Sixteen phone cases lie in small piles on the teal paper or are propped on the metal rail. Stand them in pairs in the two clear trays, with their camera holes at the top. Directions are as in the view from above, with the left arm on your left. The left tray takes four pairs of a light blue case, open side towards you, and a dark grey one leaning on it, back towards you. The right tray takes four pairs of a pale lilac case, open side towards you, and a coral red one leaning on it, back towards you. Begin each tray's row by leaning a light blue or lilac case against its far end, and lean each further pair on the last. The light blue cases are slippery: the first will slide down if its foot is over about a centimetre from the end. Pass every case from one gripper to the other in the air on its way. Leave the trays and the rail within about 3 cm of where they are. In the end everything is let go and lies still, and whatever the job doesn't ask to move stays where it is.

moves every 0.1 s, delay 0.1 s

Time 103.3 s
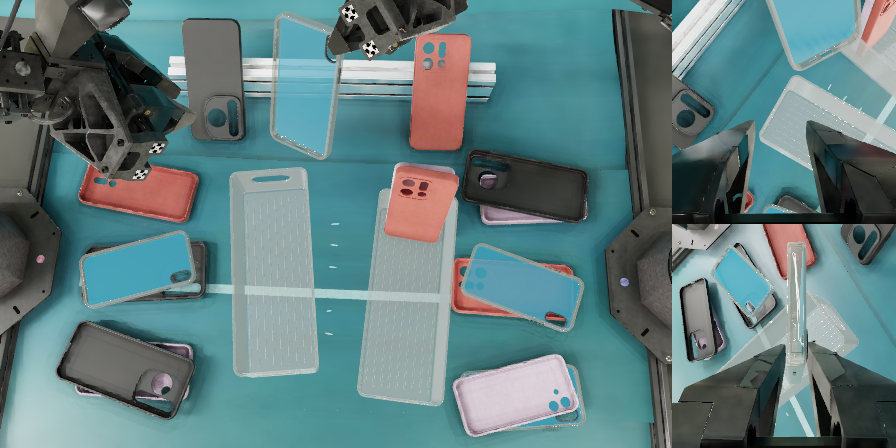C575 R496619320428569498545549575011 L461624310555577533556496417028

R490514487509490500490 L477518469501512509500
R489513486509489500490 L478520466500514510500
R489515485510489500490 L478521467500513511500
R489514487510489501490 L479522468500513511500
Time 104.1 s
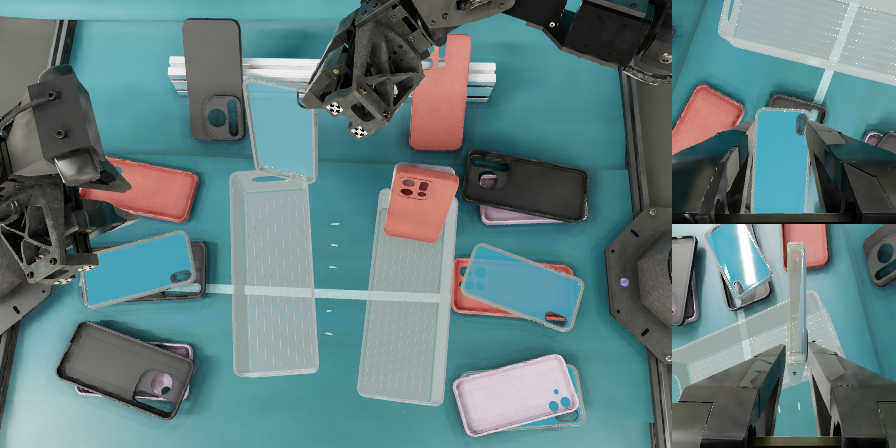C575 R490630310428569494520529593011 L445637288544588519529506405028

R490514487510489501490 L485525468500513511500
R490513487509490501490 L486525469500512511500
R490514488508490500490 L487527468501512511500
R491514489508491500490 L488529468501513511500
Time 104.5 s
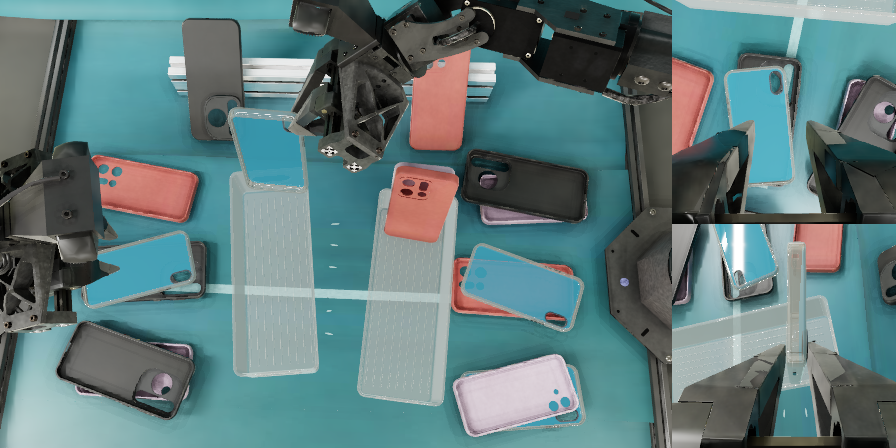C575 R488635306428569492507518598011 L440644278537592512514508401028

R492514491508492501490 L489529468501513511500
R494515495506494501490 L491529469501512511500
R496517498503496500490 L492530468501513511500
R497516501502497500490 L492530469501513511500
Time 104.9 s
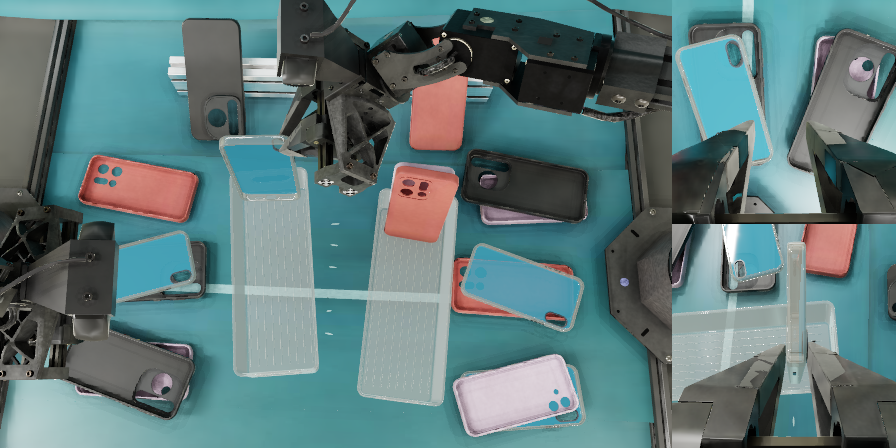C575 R486641303429570491496509600011 L436652267527596508499508400028

R498519503 L493530468501513511500
R499521506 L494531468501513511500
R500521508 L495531469501513511500
R500519509 L497528471501511509500
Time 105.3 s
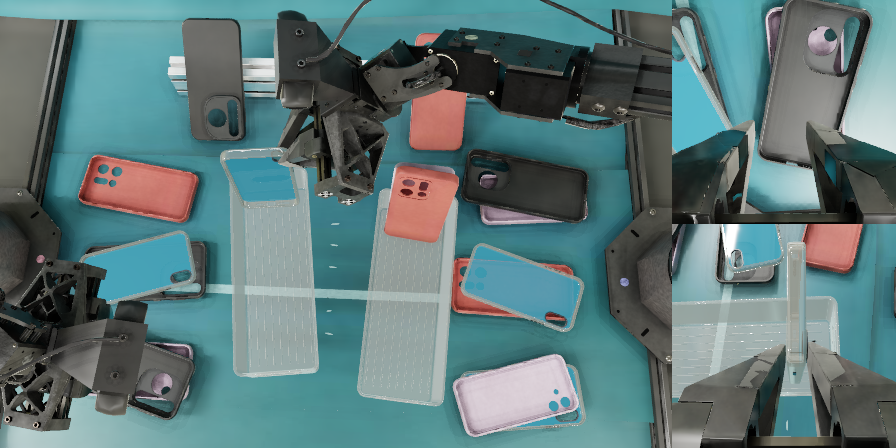C575 R485648303429570490493507599011 L434662256515599505483508402028

R501517510 L500523474500509507500
R501514509 L501517478500508506500
R501511508 L501514482500507505500
R501508508 L501511485500506504500
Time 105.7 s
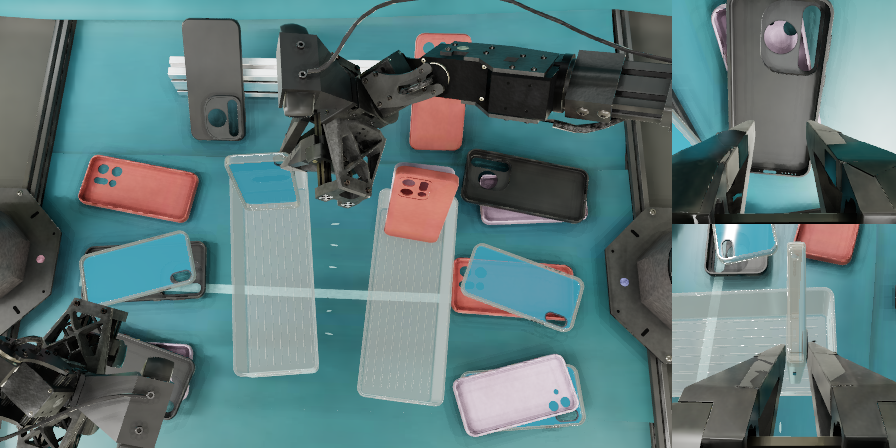C575 R485654304429570490493507599011 L433670249506600505472506404028

R501505507 L501507488499504502500
R502506506 L502506490499503501500
R502504506 L502505491500503501500
R501503506 L502505491500503502500
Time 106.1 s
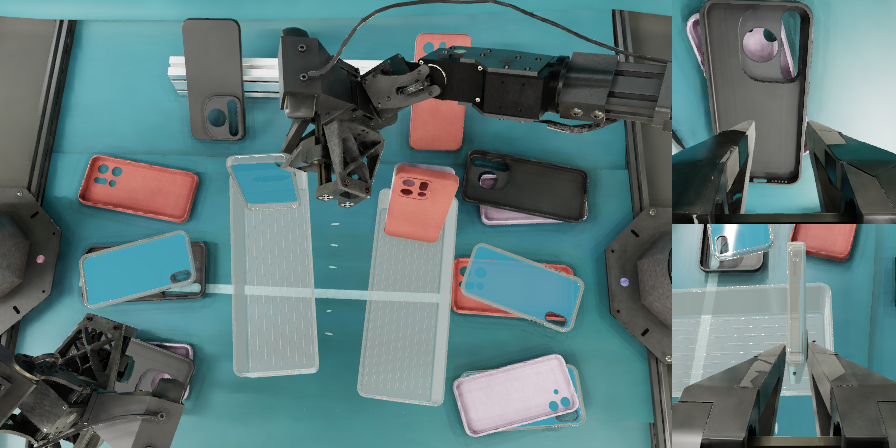C575 R485657305429570490493507599011 L433674246503600504468505405028

R501505506 L501505490500504502500
R502504507 L502505490500504501500
R502504507 L501504492500503501500
R502502506 L501502494
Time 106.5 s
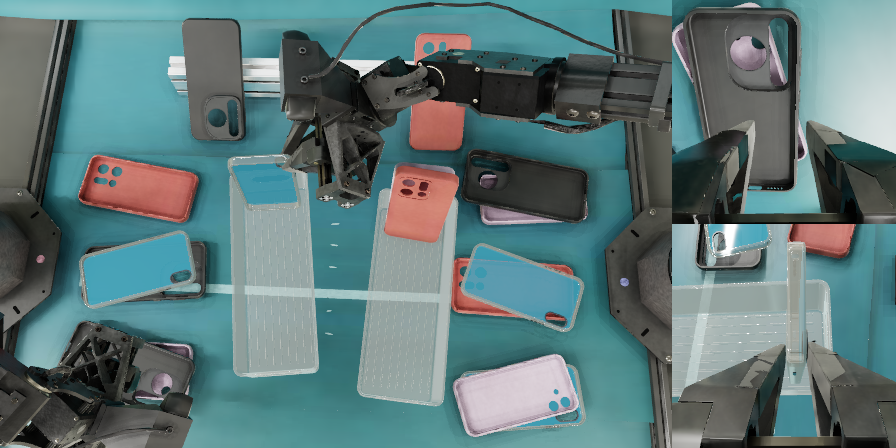C575 R485658306429570490493507599011 L433676243501600505465505406028

R502500505 L500501496
R501499504 L500500496
R502499504 L500499497
R502500504 L500499497
R501499505 L500499497
R501499504 L500499497
R501499504 L500499497
R501499504 L499500497
R501498504 L500499497
R501499504 L500499497
R501499503 L500499497
R501499503 L500499497
R501499503 L499499497
R501499503 L499500498
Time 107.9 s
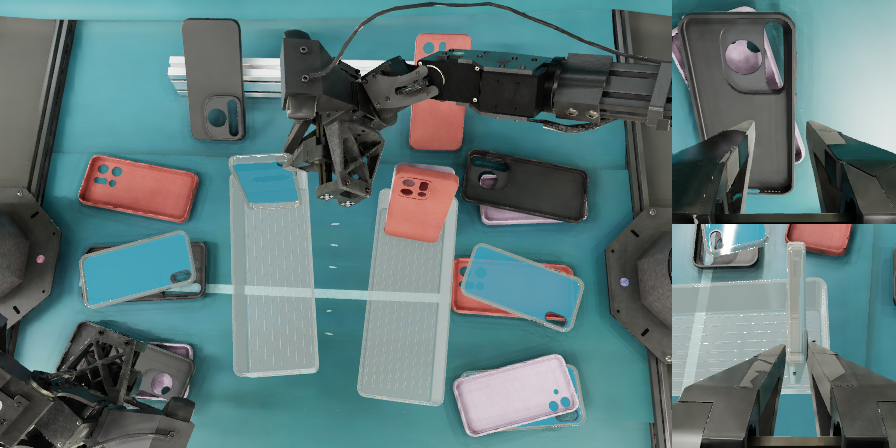C575 R485659306429570490493507599011 L434676243501600504464505407028

R501499502
R501499503 L500499498
R501499503 L500500498
R501499502 L500500498
R501499502
L500499498
L500500498
L500499498
hold
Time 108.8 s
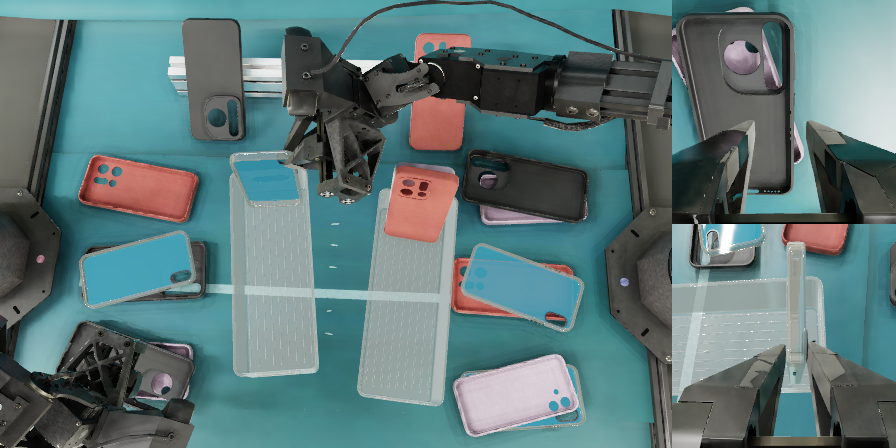C575 R485659307429570490494508600011 L434676243501600504464504407028

hold
R499501503
R499500506499501500490
R498501506
R497502507
R495502507
R495501507
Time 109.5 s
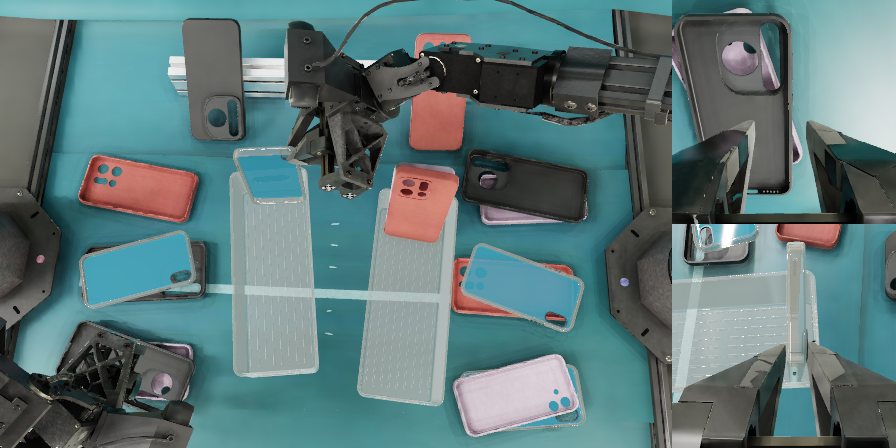C575 R485660309430570490495509599011 L434676242501600504464504407028

R495501505
R496502503
R496501501
R496503501
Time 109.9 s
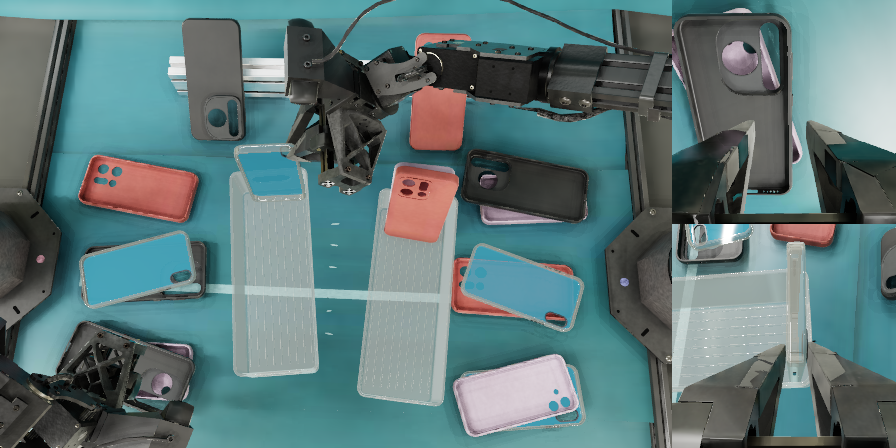C575 R485661310429570490495509599011 L434676242501600504464504407028

R497504501
R497505501
R498505501
R499507500
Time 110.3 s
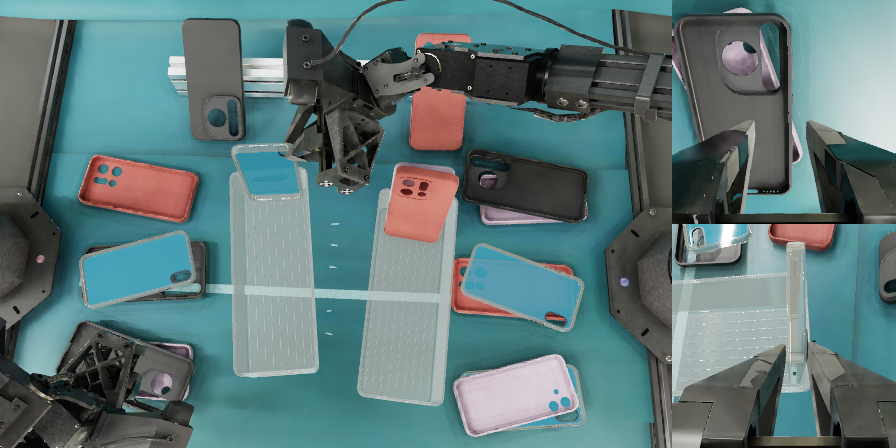C575 R485662311429569490495509599011 L434676242501600504464504407028

R499507500
R499507500
R499507500
R500500500
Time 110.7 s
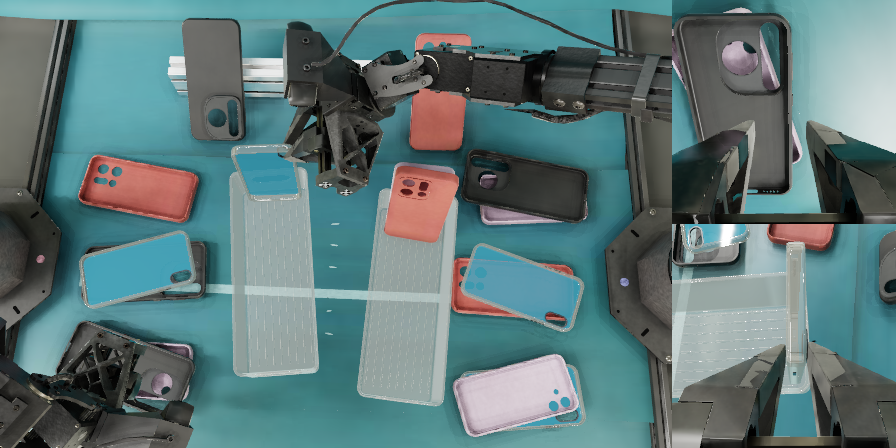C575 R484663311428569490495509599011 L434676242501600504464504407028

R500500500500500500490
R500499500
hold
L500503500
L499507500
L498509500
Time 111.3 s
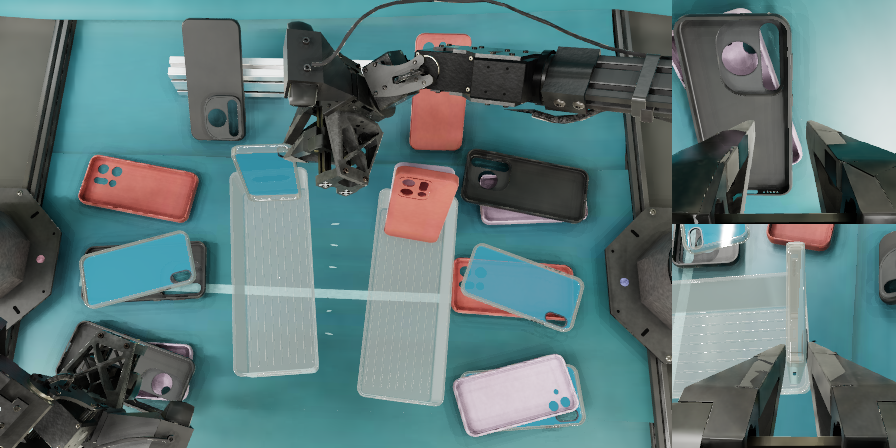C575 R484663311428569490495509599011 L434676242501600504464504407028

L496511500
L495512502
L495512502500499502500
L495513502
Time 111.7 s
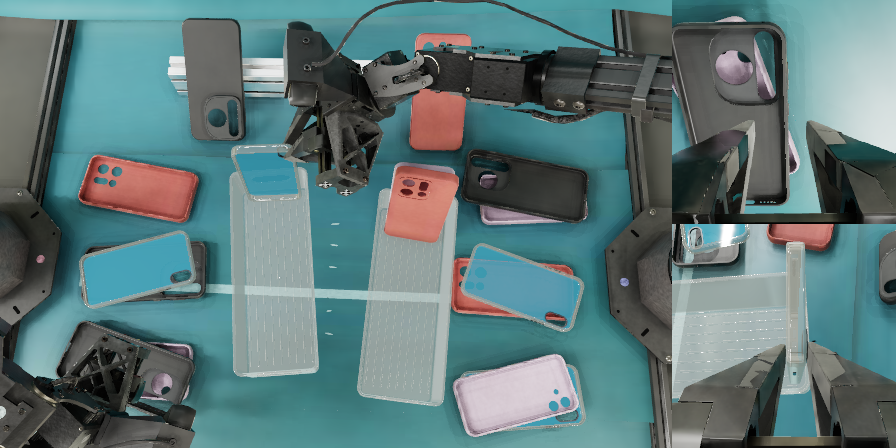C575 R484663311428569490495509599011 L434678241502600503463504407028

L495512503
L495512504
L495513503
L495512503
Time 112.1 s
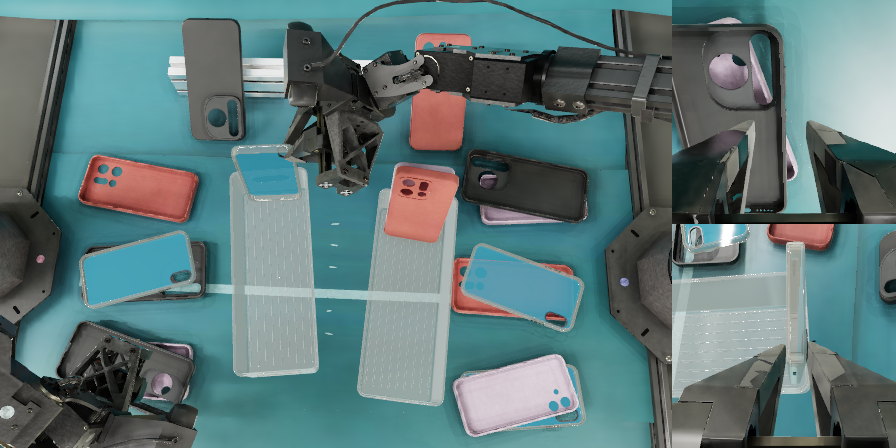C575 R484663311428569490495509599011 L433681241501600503463503407028

L494512503501498501500
L494512502
L494513502
L495512503
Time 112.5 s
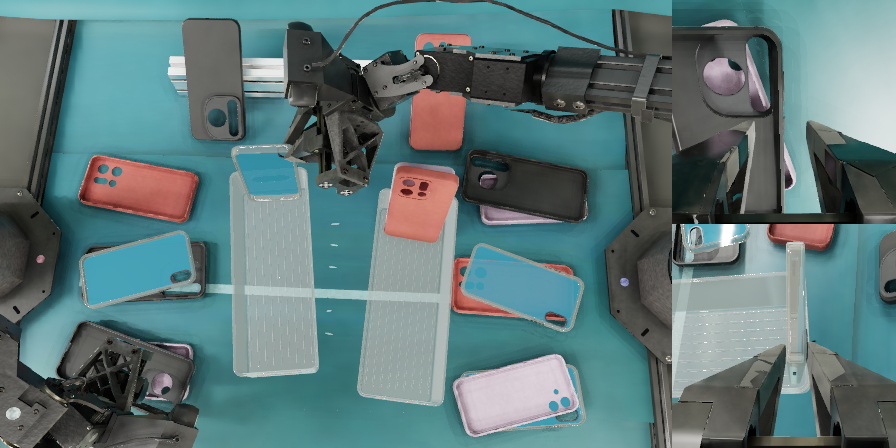C575 R484663311428569490495509599011 L433684241501600503464503407028

L494513504
L494513504
L495512503
L495511504
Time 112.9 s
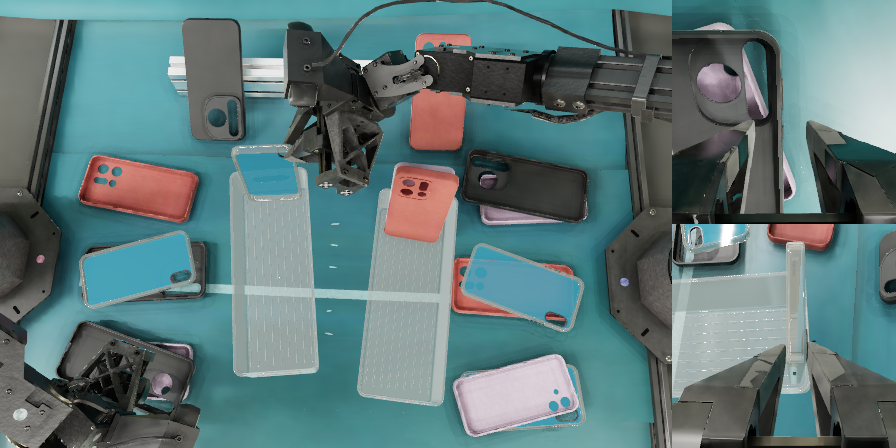C575 R484663311428569490495509599011 L433687241502600503464503407028

L496511504
L495512504
L495511504
L495510504
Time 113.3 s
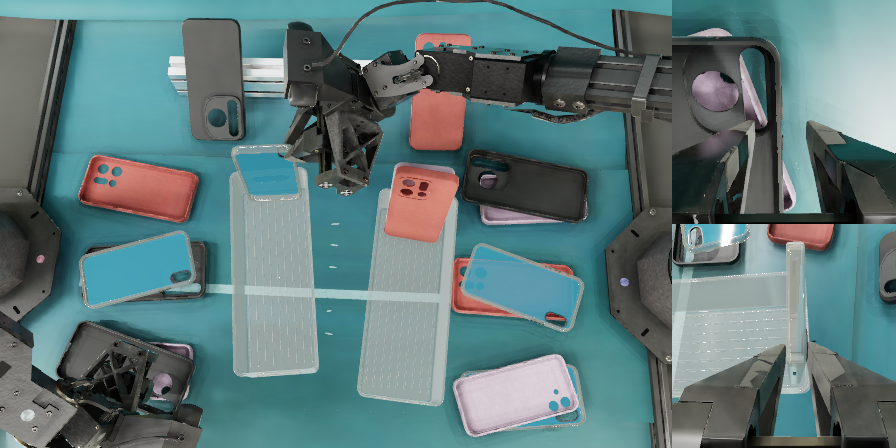C575 R484663311428569490495509599011 L433690241502600503464503407028

L494510504
L495509504
L496508504
L496508504
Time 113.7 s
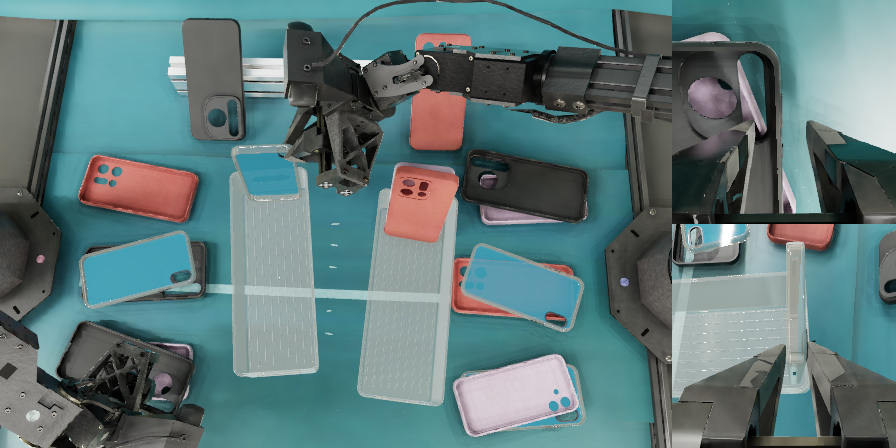C575 R484663311428569490495509599011 L433692241502600503464503407028

L495508505
L496508504
L500500500500500500500
hold
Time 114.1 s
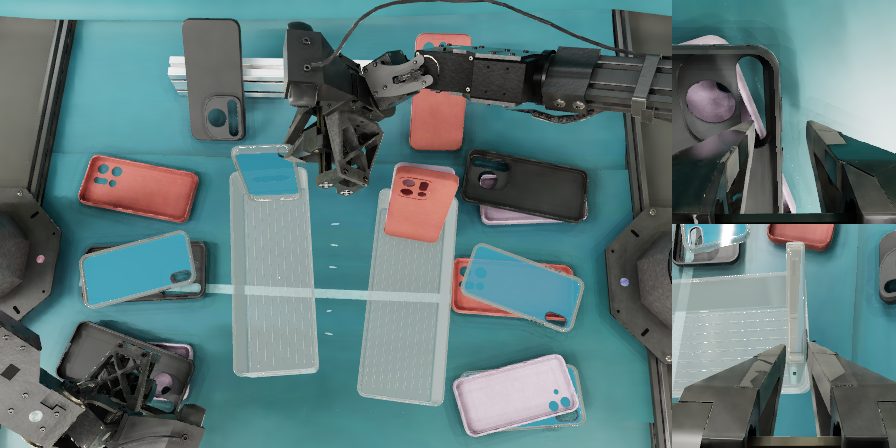C575 R484663311428569490495509599011 L433692241502600503464503407028

L500499500
hold
hold
hold
hold
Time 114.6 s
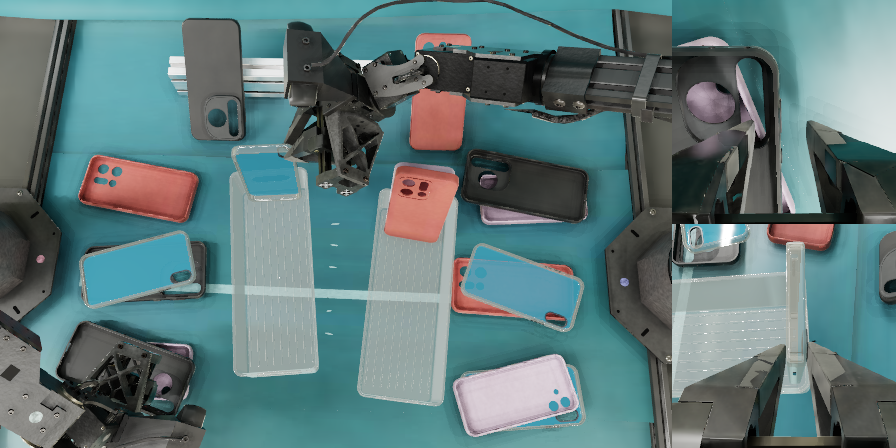C575 R484663311428569490495509599011 L433692240502600503464503407028

R499500502500500500514 L499500500500500500472
R499500503500500500505 L499499500500500500472
R500501502 L499500501500500500485
R501503503
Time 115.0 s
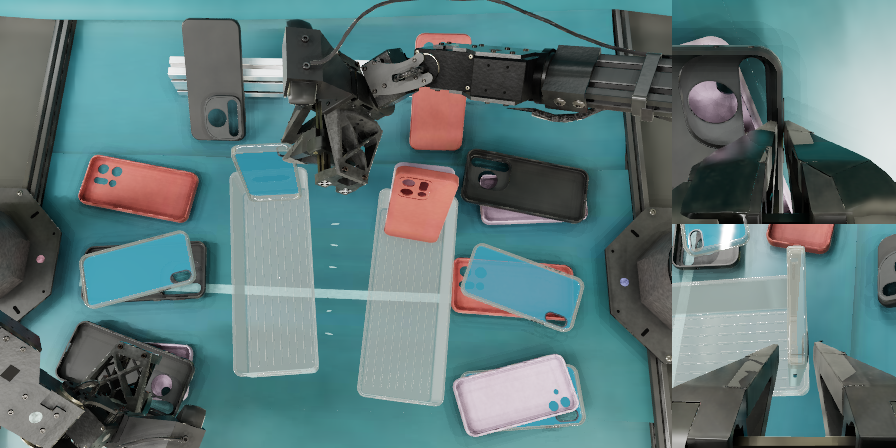C575 R484662311428569490495508600017 L433692240502600503464503407002

R502502502
R503501501
R506497501
R509493502
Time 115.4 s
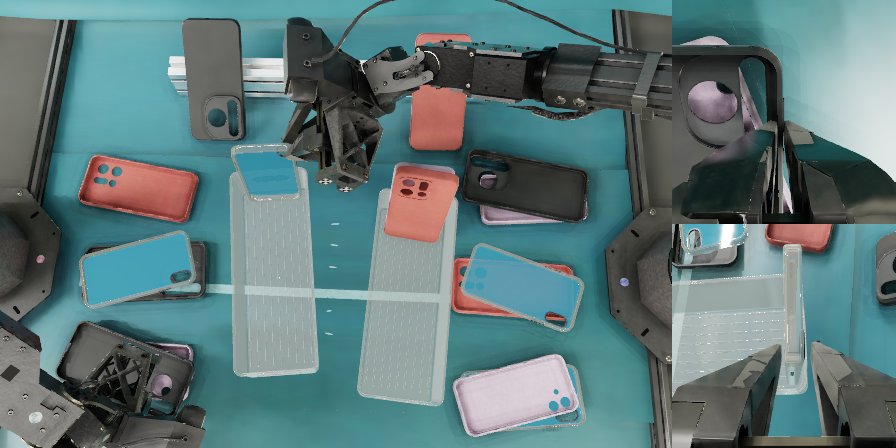C575 R484662311428569490495509599016 L433692240502600503464503407002

R514488503 L499496501
R519487502 L499494501
R525484493503499500500 L501481500
R529482484505497501500 L503469499
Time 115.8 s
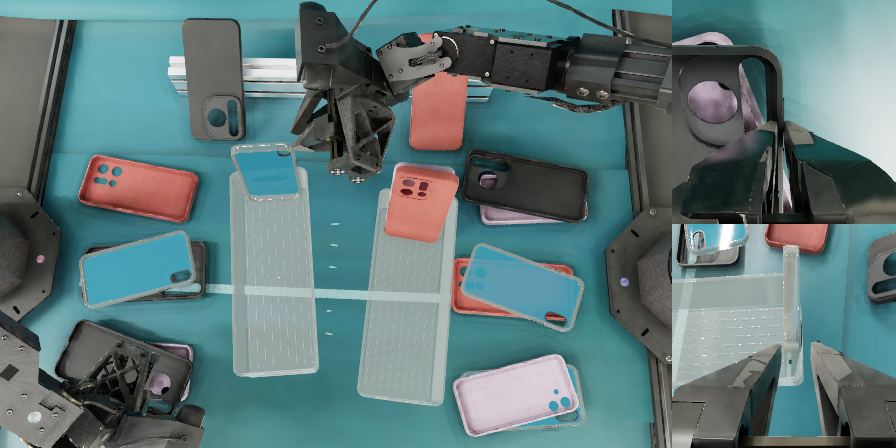C575 R488656312427568491494507600016 L432691241501600503464503407002

R526485473509494501500 L510462499497502496499
R520489463511492502500 L516462499496504494499
R515493462511492501500 L518466500496504494499
R514496462511492501519 L525469501495505492499
